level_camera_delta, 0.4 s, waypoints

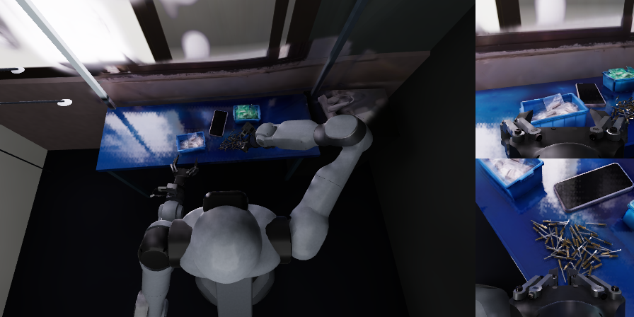R 16 1162 529, -37 90 23, 54 1 84, 14. L -242 1095 445, 13 25 96, 99 1 -13, 90. Camera 1201, 0 93 37, 100 0 0

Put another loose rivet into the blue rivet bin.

R485522504500499500499
